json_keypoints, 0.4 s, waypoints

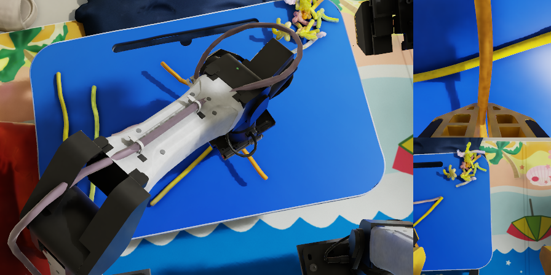R 269 -271 303, 46 -1 -89, 1 -100 1, 94. L 228 -56 43, 1 -4 -100, 40 -92 4, 4. Camera 5 2 847, 28 -1 -96, -15 -99 -4
{"right": {"points": [213.3, -270.8, 409.2, 268.8, -214.5, 302.5, 269.4, -328.5, 303.5]}, "left": {"points": [226.3, -51.3, 163.1, 232.3, -66.5, 43.6, 222.9, -44.6, 42.7]}}

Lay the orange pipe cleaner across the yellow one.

{"right": {"points": [213.4, -270.8, 409.3, 269.0, -214.5, 302.7, 269.6, -328.5, 303.6]}, "left": {"points": [225.2, -45.8, 142.7, 227.4, -54.2, 22.6, 219.2, -35.9, 22.9]}}
